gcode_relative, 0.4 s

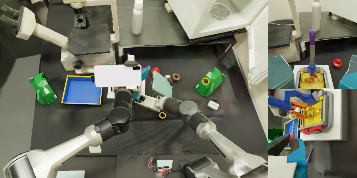R 338 -53 122, 60 53 -59, -11 -68 -73, 9. L 420 -50 237, 92 -19 -33, -20 -98 1, 9. Camera -2 10 846, 45 -10 -89, -12 -99 5

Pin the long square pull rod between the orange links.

T1 G91 G1 X7.6 Y5.1 Z-0.4 A0.1 B0.0 C0.0 S2.6
T2 G91 G1 X0.0 Y0.0 Z0.0 A0.0 B0.0 C0.0 S1.8
